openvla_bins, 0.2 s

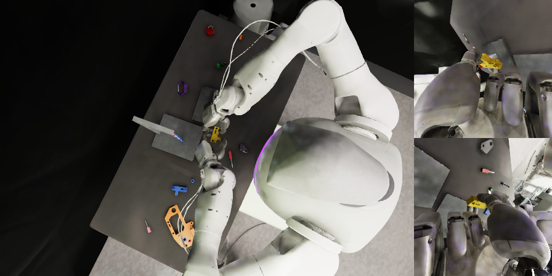R 40 -31 958, 21 42 88, 90 27 -35, 21, tips -50 -73 198, -48 -99 197, -29 -70 100, -9 -76 95, 8 -85 85. L 41 6 952, 44 -40 80, -89 -29 34, 55, tips -52 65 197, -50 130 197, -23 78 97, -4 79 90, 17 85 83. Camera 1089, 0 -9 -100

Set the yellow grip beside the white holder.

128 128 128 128 128 128 0 128 128 128 128 128 128 128 128 128 128 128 128 128 128 128 122 133 117 128 128 128 148 128 128 128 128 128 128 128 128 128 128 128 128 128 128 128
